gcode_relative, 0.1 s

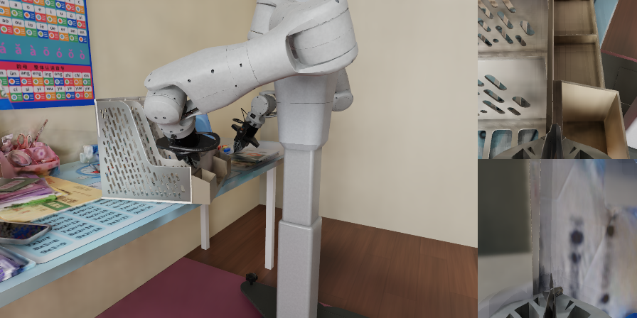R 369 -220 15, 55 0 -84, 84 0 55, 0. L 165 323 99, 25 -63 -73, -93 -37 0, 4. Camera -359 982 306, 49 -84 -22, -86 -51 0

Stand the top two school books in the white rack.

T1 G91 G1 X-5.8 Y-0.2 Z0.1
T2 G91 G1 X0.0 Y0.0 Z0.0 A0.0 B0.0 C0.0 S0.0
